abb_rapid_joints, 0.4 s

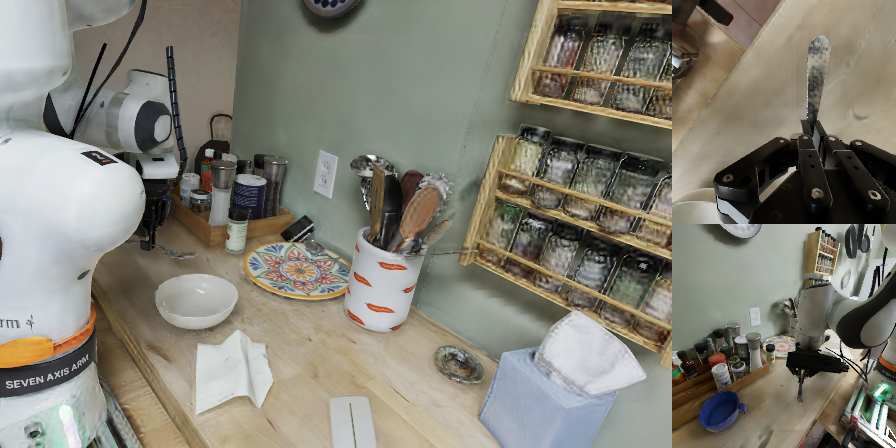R joints 29 -7 22 -159 5 155 98, 246 296 59, 0 1 -100, 79 61 1, 8. Camera -84 -513 495, 69 62 -37, 71 -68 17
MoveAbsJ [28.8,-6.5,22.4,-159.5,5.3,154.7,97.9], vmax, fine, tool0;
g_MoveTo 8.3;

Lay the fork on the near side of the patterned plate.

MoveAbsJ [28.8,-6.6,22.1,-159.6,5.4,154.7,97.9], vmax, fine, tool0;
g_MoveTo 0.4;
